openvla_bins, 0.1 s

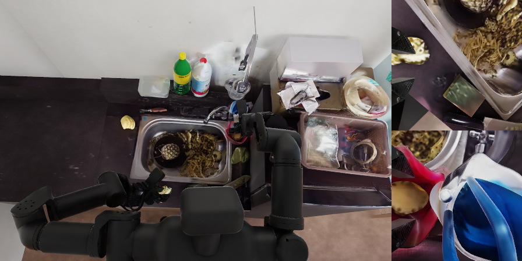R 226 6 1368, -1 14 99, 99 -11 2, 62. L -151 299 1205, 38 20 90, 67 61 -42, 36. Camera 1329, 1 -37 -93

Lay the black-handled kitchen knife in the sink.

128 124 118 129 129 122 153 128 128 128 128 128 128 88
